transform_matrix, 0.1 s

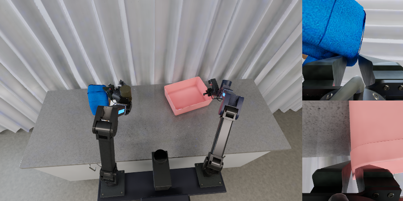R 580 -434 79, 68 27 -69, -24 96 14, 3. L 499 299 296, 59 81 -7, 2 7 100, 20. Camera -148 50 1085, 56 -4 -83, -9 -100 -2
right matrix: -0.697 -0.240 0.676 0.580 -0.070 0.961 0.269 -0.434 -0.714 0.140 -0.686 0.079; gripper: 0.003
left matrix: -0.807 0.024 0.589 0.499 0.590 0.066 0.805 0.299 -0.020 0.998 -0.067 0.296; gripper: 0.020

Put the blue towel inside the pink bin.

right gripper: 0.000
left matrix: -0.805 0.017 0.593 0.500 0.592 0.067 0.803 0.299 -0.026 0.998 -0.064 0.299; gripper: 0.000
